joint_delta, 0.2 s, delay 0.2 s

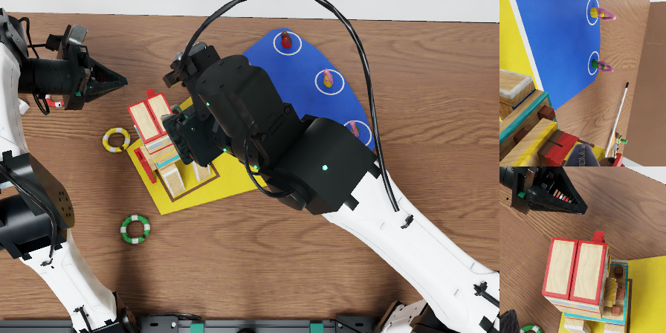R joints 52 96 112 -52 4 11, 296 108 376, 57 58 -58, 66 -74 -9, 73. L joints 19 121 117 -89 60 5, 422 250 240, 27 -82 -50, 14 -48 87, 0. Camera 15 40 893, 36 -3 -93, 0 -100 3

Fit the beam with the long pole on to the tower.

R311508479454463350486
